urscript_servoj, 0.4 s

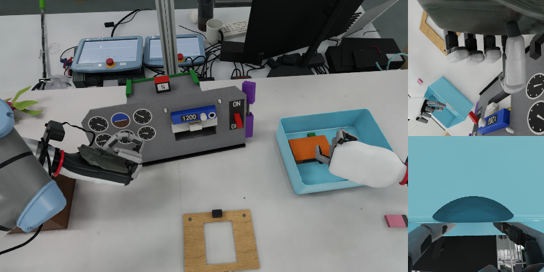R joints 49 -97 99 -156 -103 173, 600 -456 81, 78 9 -62, -10 99 2, 47, tips -5 71 239, -4 141 228, -24 81 150, -42 83 144, -64 89 139. L joints -47 -128 -99 38 134 266, 606 104 174, 74 -66 -13, -40 -27 -88, 0, tips 8 117 216, 3 130 219, 19 91 151, 38 92 152, 53 88 140. Camera 216 -44 794, 53 -4 -85, -6 -100 1
servoj([0.8627, -1.6871, 1.7359, -2.7280, -1.7933, 3.0175]) # right
rq_move(136) # right
set_thumb([-0.005, 0.071, 0.239]) # right
set_index([-0.004, 0.141, 0.228]) # right
set_middle([-0.024, 0.081, 0.150]) # right
set_ring([-0.042, 0.083, 0.144]) # right
set_little([-0.064, 0.089, 0.139]) # right
servoj([-0.8139, -2.2399, -1.7333, 0.6703, 2.3310, 4.6383]) # left
rq_move(255) # left
set_thumb([0.008, 0.117, 0.216]) # left
set_index([0.003, 0.130, 0.219]) # left
set_middle([0.019, 0.091, 0.151]) # left
set_ring([0.038, 0.092, 0.152]) # left
set_little([0.053, 0.088, 0.140]) # left

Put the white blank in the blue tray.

servoj([0.8751, -1.7151, 1.7896, -2.7517, -1.8047, 3.0231]) # right
rq_move(110) # right
set_thumb([-0.005, 0.072, 0.238]) # right
set_thumb([0.008, 0.116, 0.216]) # left
set_index([0.003, 0.129, 0.218]) # left
set_middle([0.018, 0.091, 0.151]) # left
